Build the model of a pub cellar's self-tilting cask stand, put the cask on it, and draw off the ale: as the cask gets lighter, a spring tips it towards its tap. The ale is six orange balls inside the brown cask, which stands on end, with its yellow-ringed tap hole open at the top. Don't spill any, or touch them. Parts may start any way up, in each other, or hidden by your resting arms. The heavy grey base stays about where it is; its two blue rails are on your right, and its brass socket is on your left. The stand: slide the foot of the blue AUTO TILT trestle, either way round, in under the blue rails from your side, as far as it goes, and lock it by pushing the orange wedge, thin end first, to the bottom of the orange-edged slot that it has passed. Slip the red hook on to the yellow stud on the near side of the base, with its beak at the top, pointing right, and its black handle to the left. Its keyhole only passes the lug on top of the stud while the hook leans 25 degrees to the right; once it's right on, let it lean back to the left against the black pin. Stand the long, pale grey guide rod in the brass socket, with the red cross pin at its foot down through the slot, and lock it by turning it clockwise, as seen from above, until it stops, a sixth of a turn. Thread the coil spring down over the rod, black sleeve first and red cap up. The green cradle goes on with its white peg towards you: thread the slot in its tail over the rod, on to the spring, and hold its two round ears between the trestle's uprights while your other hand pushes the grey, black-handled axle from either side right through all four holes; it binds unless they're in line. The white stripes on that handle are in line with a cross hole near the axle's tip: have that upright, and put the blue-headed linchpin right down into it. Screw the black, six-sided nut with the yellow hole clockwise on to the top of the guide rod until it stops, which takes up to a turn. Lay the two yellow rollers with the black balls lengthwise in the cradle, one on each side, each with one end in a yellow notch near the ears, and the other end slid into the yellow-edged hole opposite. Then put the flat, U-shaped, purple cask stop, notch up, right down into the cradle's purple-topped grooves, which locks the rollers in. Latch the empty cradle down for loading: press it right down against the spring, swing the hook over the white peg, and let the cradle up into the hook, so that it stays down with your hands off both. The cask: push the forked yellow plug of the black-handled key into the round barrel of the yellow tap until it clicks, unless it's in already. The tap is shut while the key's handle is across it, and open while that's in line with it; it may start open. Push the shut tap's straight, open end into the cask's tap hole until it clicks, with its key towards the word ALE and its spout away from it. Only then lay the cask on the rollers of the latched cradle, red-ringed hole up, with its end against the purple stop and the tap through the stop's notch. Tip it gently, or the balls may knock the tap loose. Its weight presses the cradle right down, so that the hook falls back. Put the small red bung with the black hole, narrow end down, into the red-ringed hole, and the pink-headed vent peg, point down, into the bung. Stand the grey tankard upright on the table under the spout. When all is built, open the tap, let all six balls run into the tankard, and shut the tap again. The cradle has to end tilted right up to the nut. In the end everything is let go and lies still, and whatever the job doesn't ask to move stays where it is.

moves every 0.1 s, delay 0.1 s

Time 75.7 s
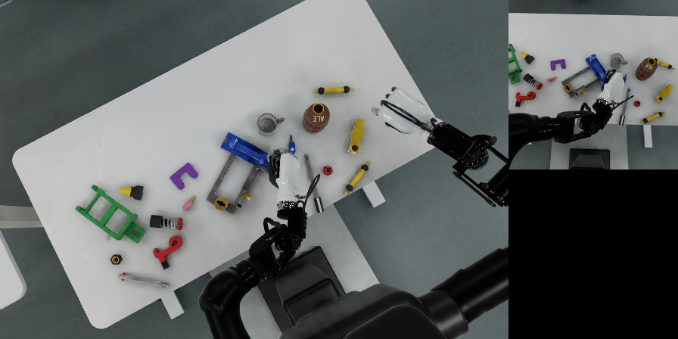C583 R584788321465593484425483564023e661735252 L518836299466586539552482584021e486772212

L500500500500500500490
hold
hold
hold
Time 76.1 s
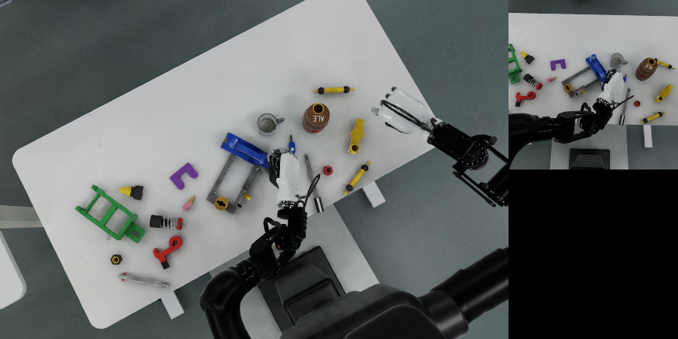C583 R584788321465593484425483564023e661735252 L518836299467585540552482583021e486773212

L499499498
L499498497
L498498496498500500490
L498499496
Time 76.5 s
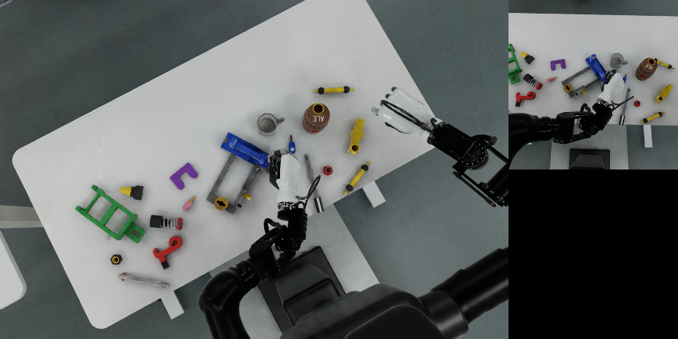C583 R584788321465593484425483564024e661735252 L518836298467586539552482583021e485772212

L499499498
hold
L498499500
L498499500
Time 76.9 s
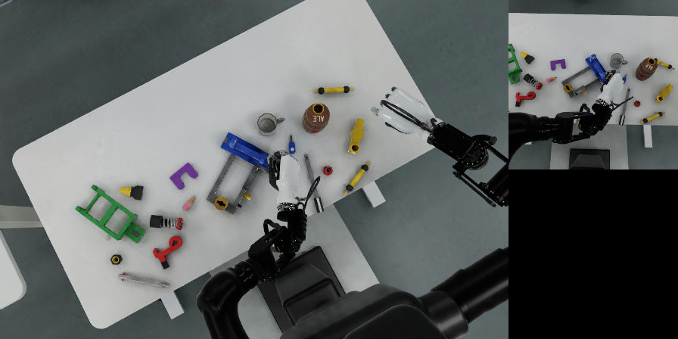C583 R584788321465593484425483564024e661735252 L518836297467586538552483584021e484772212

hold
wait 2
L500501501
L501503501
L501504501
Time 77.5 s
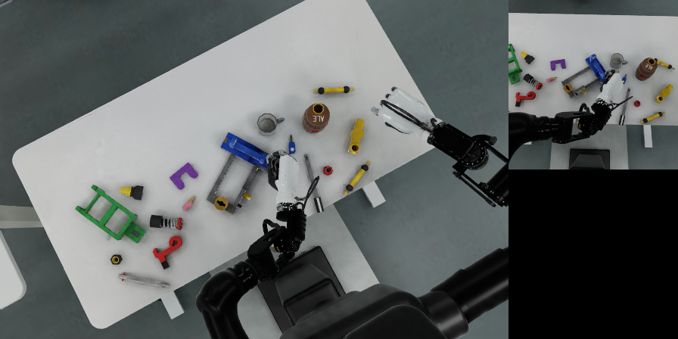C583 R584788321465593484425483564024e661735252 L517836297466586538552483584021e484772212

L503505500
L502506500
L502507499
L502506499
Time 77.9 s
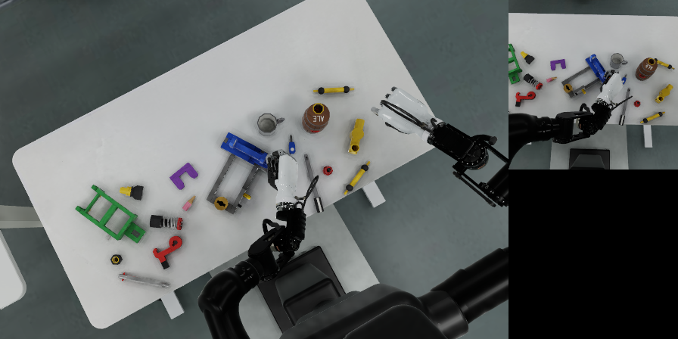C583 R584788321465593484425483564024e661735252 L517838298466586538551483584021e485773212

L502506500
L502504500
L503502499
L503501500
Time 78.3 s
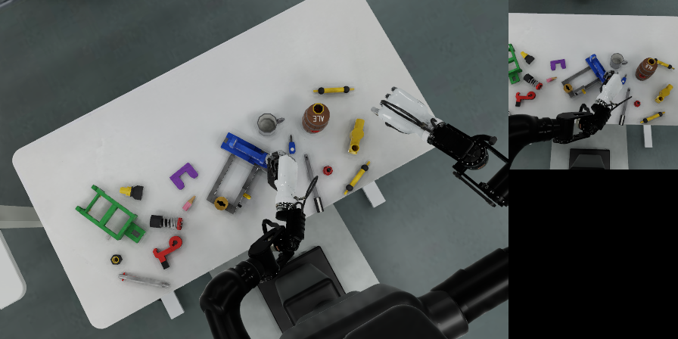C583 R584788321465593484425483564024e661735252 L517840298466586538551483584021e486774212

L502501500
L500500500
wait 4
L501500500500500500519
L501500500500500500519
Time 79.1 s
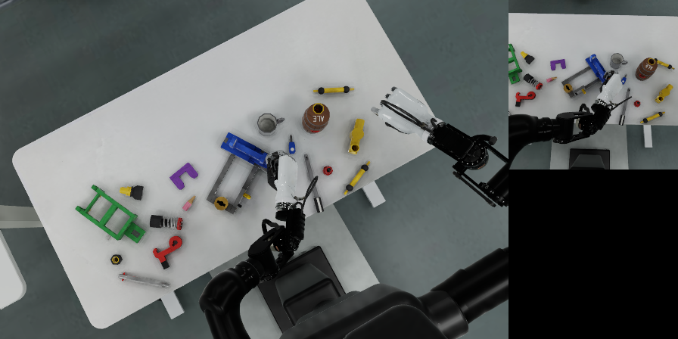C583 R584788321465593484425483564024e661735252 L517840298466586538552483584021e486774212

L501500500500500500510
hold
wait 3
L500488500
L500476500
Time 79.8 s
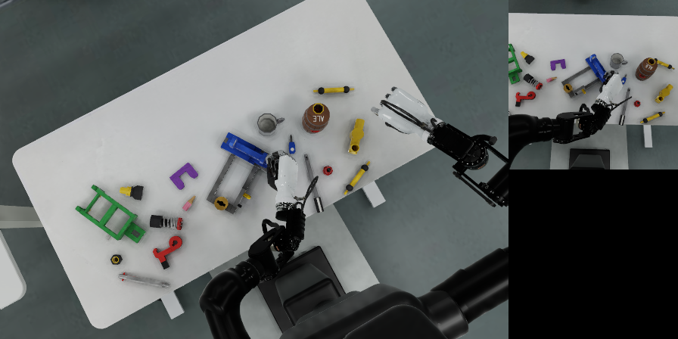C583 R584788321465593484425483564024e661735252 L518838297467586538552484584029e485772212

L498471502
L497473501
L497484501
L498494501e497502498
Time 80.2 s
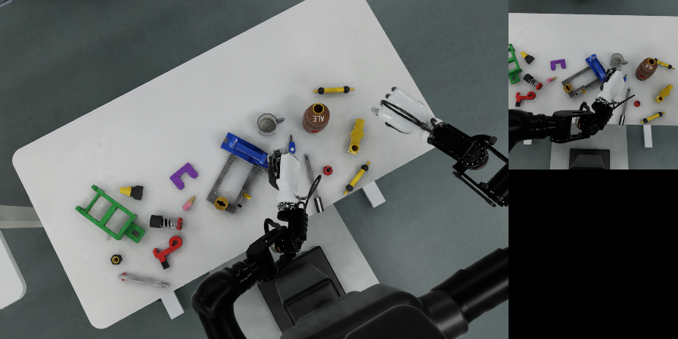C583 R584788321465593484425483564024e661735252 L518829297467586538552483584029e482768213

Le499505497
L499502499
hold
hold
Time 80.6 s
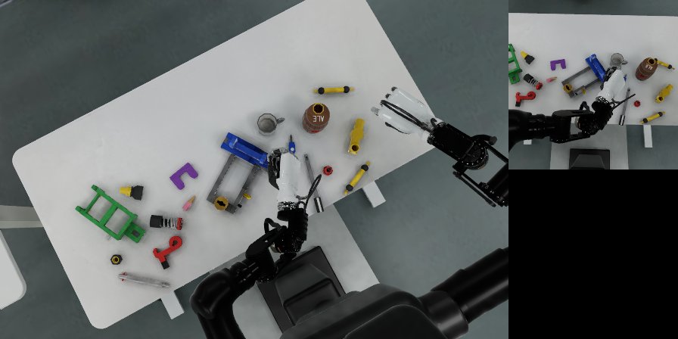C583 R584788321465593484425483564024e661735252 L517828298467586538552483584029e480768212

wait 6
L497487501499500497496
L494474503497500494500
L481477510492500481500
L470489515486501469500
L464516515488499475500
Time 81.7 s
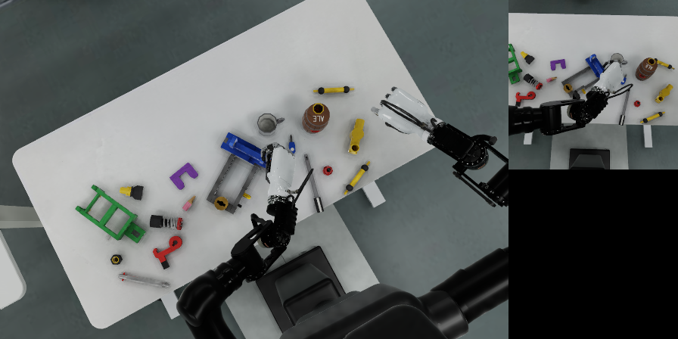C583 R584788321465593484425483564024e661735252 L514823299487595528550481585029e474764210

L473540512493498482500
L490546502494500490500
L498533501498500497500
L504522502
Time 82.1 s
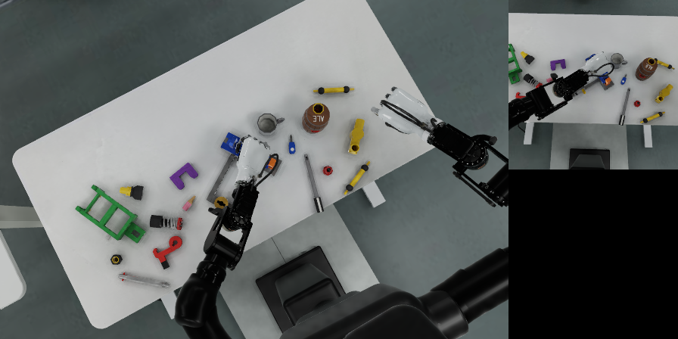C583 R584788321465593484425483564024e661735252 L504836303509598519544479587029e472768207

L503520501
L503510501
L503503500
L502500500
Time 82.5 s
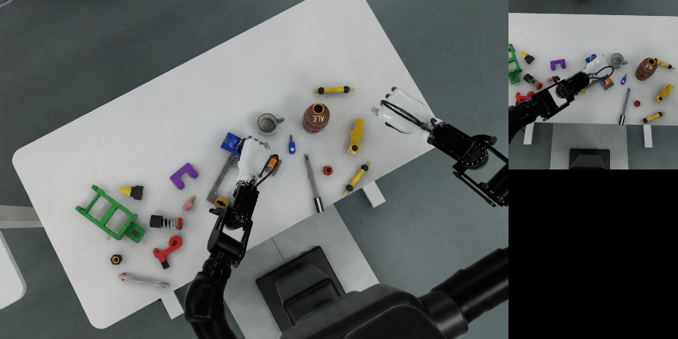C583 R584788321465593484425483564024e661735252 L505842303509598519544479587029e476772208

L502500500
L502500500
L502500500
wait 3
L500499500500500500471
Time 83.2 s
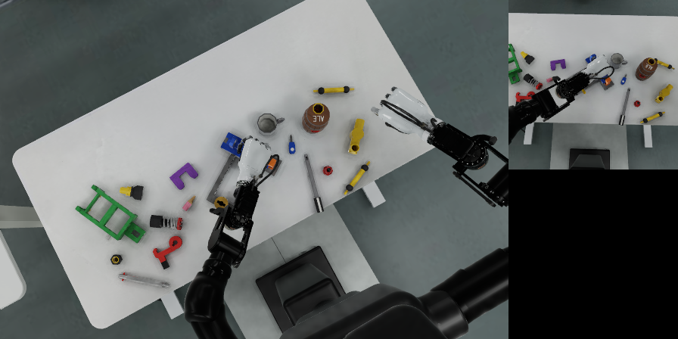C583 R584788321465593484425483564024e661735252 L505842303509598519545479587029e476772208

L500499500500500500471
L500500500500500500489
L499500501500499500489
L499500500500499500489
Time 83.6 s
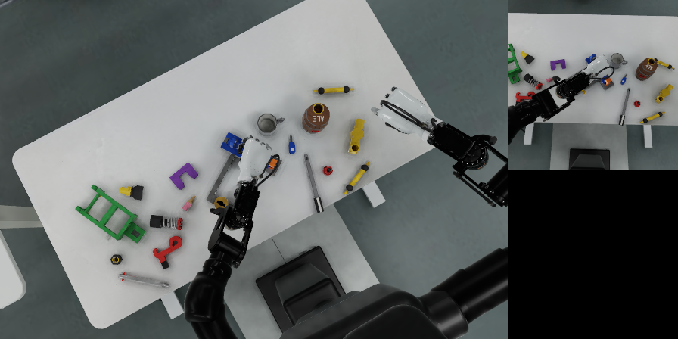C583 R584788321465593484425483564024e661735252 L505842303509598519545479587015e476772208

hold
hold
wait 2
L501500499500501500490
L503500497500503500490
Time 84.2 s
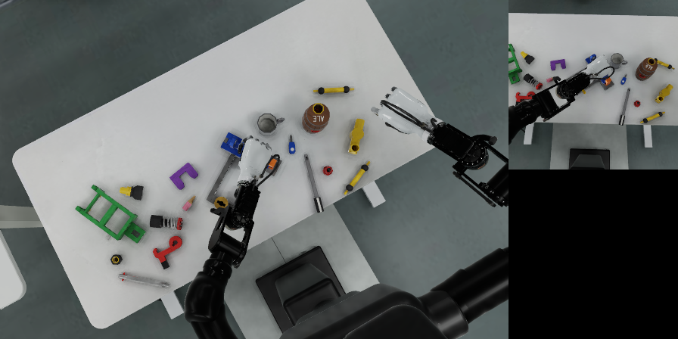C583 R584788321465593484425483564024e661735252 L505842303509598519544479587015e476772208

L507500493500506500490
L511500489499508500490
L513500487499510500490
L514500486500510500490
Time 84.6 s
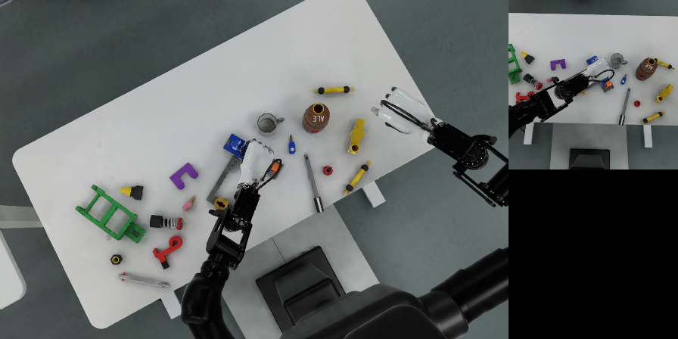C583 R584788321465593484425483564024e661735252 L508842301510598518551479583015e474771207

L514500486500510499490
L514500485500510499490
L513500485500510500490
L513500485500511500490
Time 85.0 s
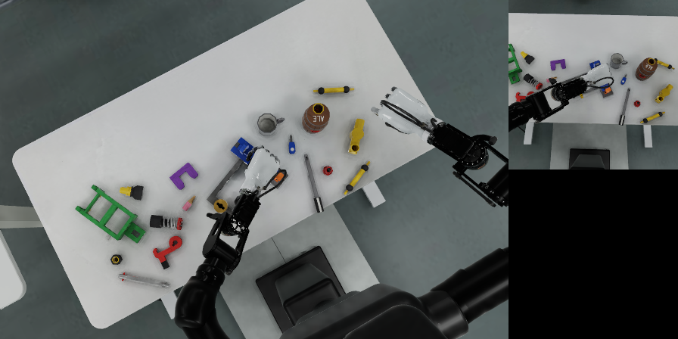C583 R584788321465593484425483564024e661735252 L512842295513598517561479576015e471770205

L513500484499511499490
L512500484499510499490
L511500485500509500490
L510501487500508500490
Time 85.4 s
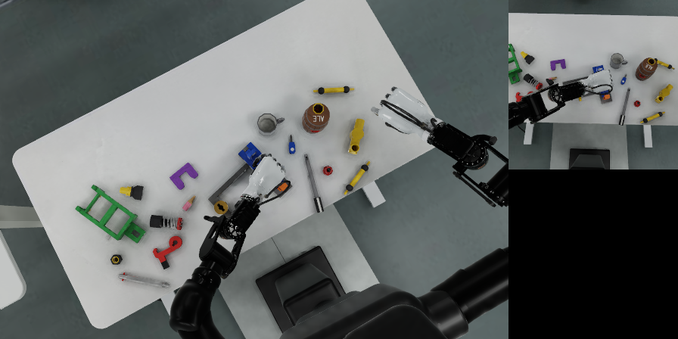C583 R584788321465593484425483564024e661735252 L516842290515598515571479567015e469769204

L507500492500505500490
L504500496
L503500497
L503500498
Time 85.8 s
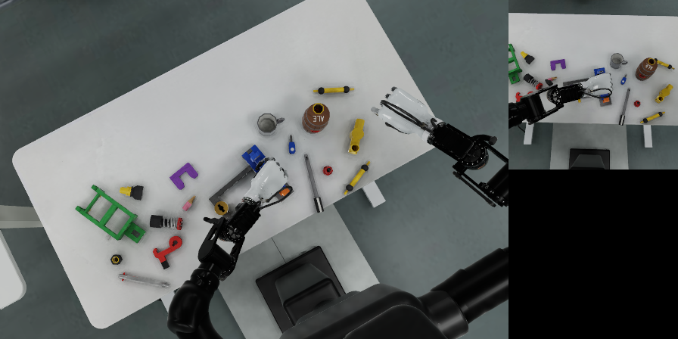C583 R584788321465593484425483564024e661735252 L517842287515598514574479564015e468768203

L503500498
L502500498
L502500499
L502500499
L502500499
L501500500
L500500502
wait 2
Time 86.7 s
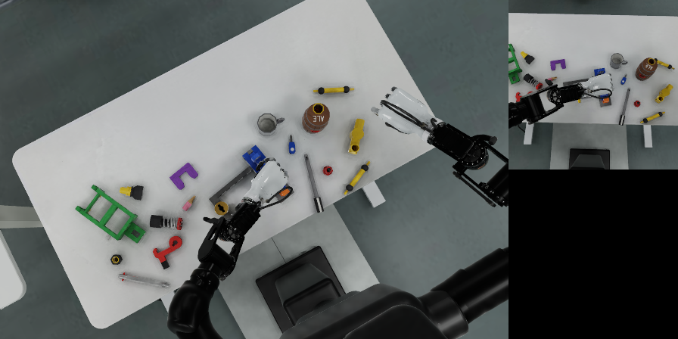C583 R584788321465593484425483564024e661735252 L517842287516598514575479563015e468768203

hold
hold
L500500501500500500520
L500500501500500500520
L500500501500500500511
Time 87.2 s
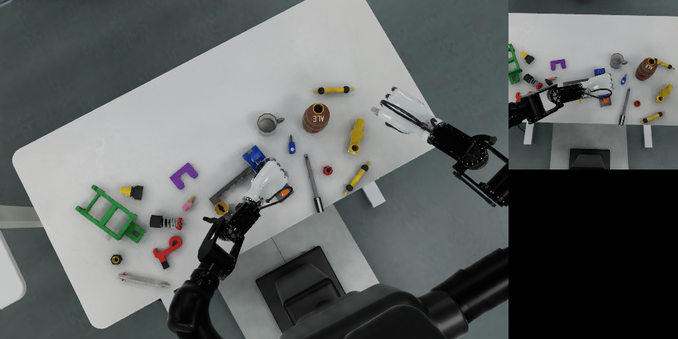C583 R584788321465593484425483564024e661735252 L518842287516598513575479562020e468768203

L497500501
L498500501
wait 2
L499493500
L498487499
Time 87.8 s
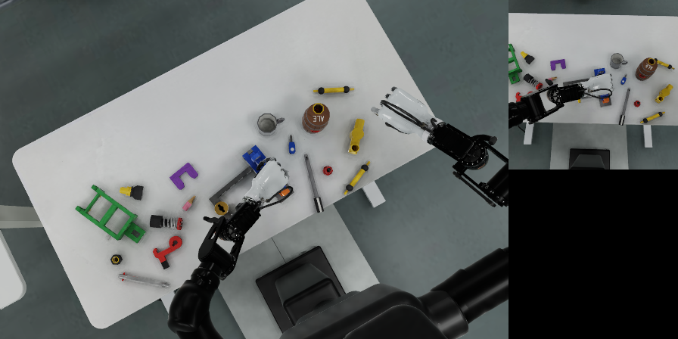C583 R584788321465593484425483564024e661735252 L518841287516598513575479563025e468768203

L497478499
L496473499
L496475500
L497481500
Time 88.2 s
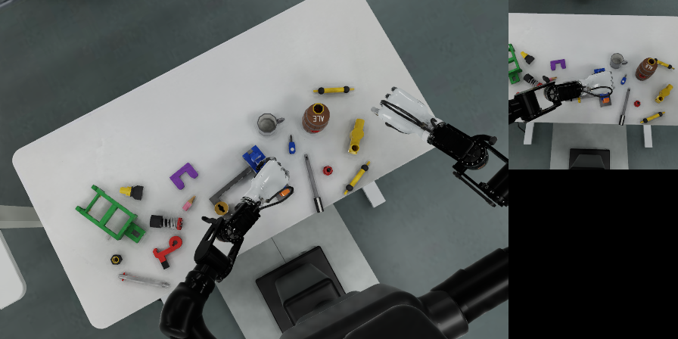C583 R584788321465593484425483564024e661735252 L517833286516598513575479562025e465763203

L498491500
L499497501
hold
hold
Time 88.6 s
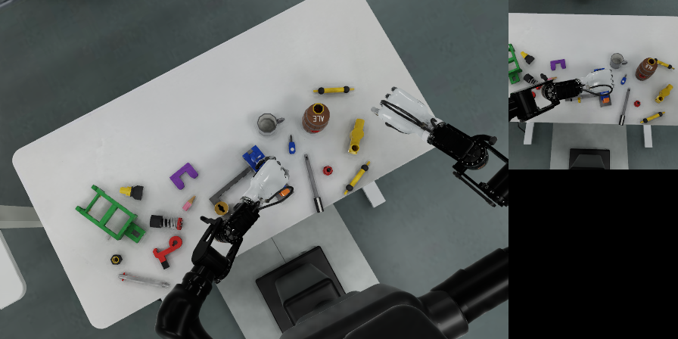C583 R584788321465593484425483564024e661735252 L517829286516598513575479562025e463761202

L490501493499494498528
L480503487498488495528
L464506476496480492514
L454507469494474490500
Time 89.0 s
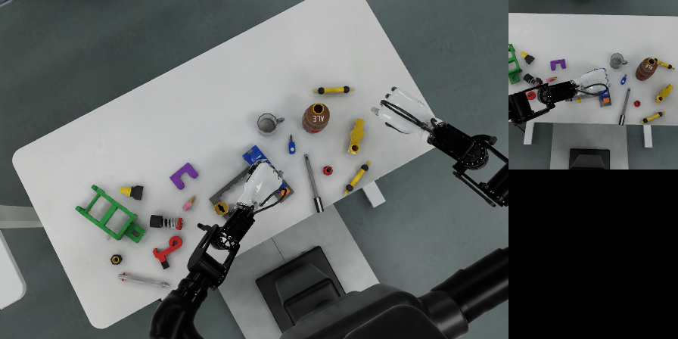C583 R584788321465593484425483564024e661735252 L511830283519597514566477572049e459762196

L447509464493470490500
L446509463494469489500
L446509462494469489500
L445509463494469489500
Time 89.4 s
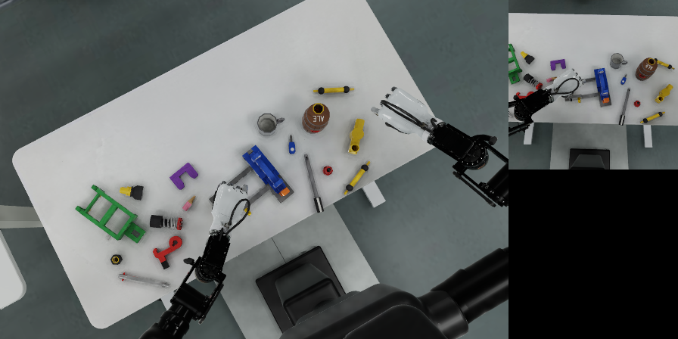C583 R584788321465593484425483564024e661735252 L490833269529594516525477594050e450763179

L446508463494470489500
L446509462494469489500
L446508463494469489500
L447509463493470489500
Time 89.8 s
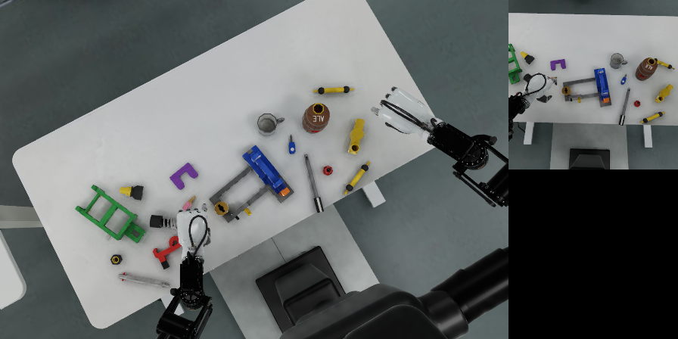C583 R584788321465593484425483564024e661735252 L468836254536590523477485596050e446761163

L451507467494473491500
L457506471495475492500
L469504479497482494500
L478503485498489497500
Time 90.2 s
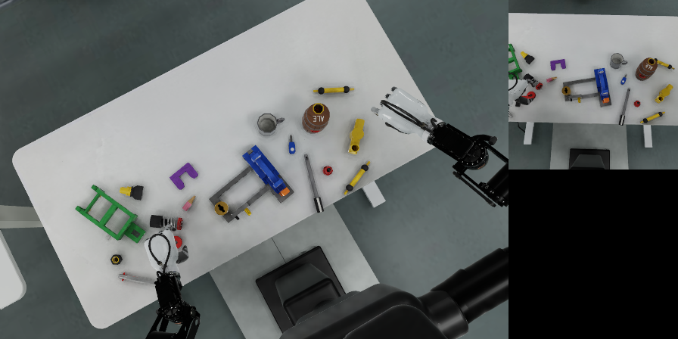C583 R584788321465593484425483564024e661735252 L450839241539587531441498581050e445757154

L489501492499495499500
L495500497
hold
hold
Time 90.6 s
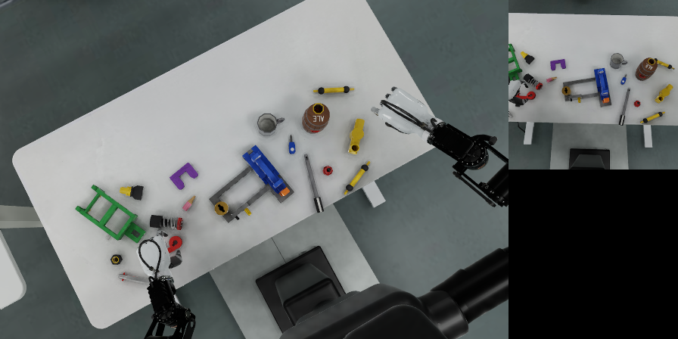C583 R584788321465593484425483564024e661735252 L446839238538587532436500577050e445757152

hold
L499509500500498500500
L500517500500497500500
L504521500
L503521500
L503518501
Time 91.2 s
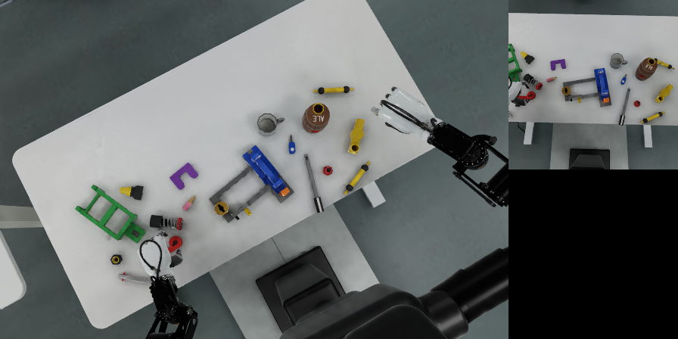C583 R584788321465593484425483564024e661735252 L445845239537587534434499575050e446760154

L503515501
L503508500500500499460
L503503500500500499460
L502501500500500500468
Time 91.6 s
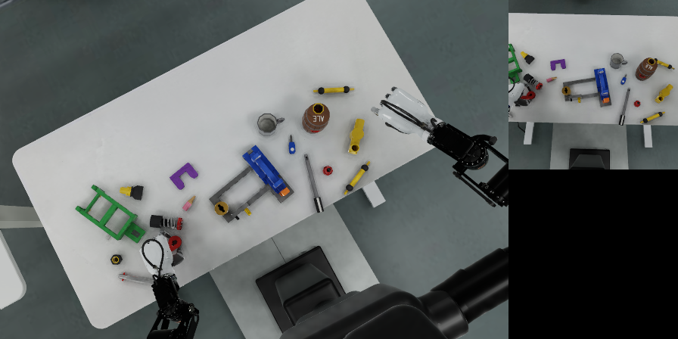C583 R584788321465593484425483564024e661735252 L446850239537586534433500575037e447763155

L502501500499500500468
L502501500499500500468
L502501500
L502501500
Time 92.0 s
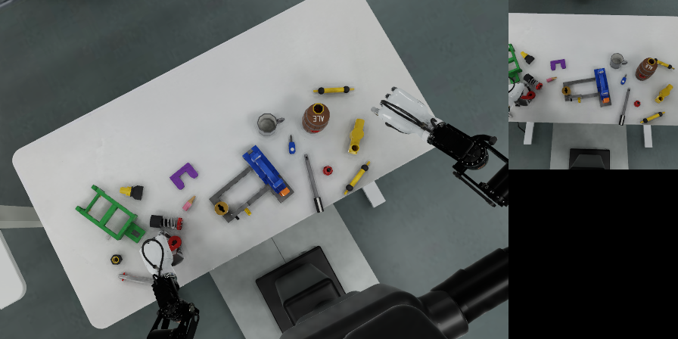C583 R584788321465593484425483564024e661735252 L446850239537587533433500574037e447763155

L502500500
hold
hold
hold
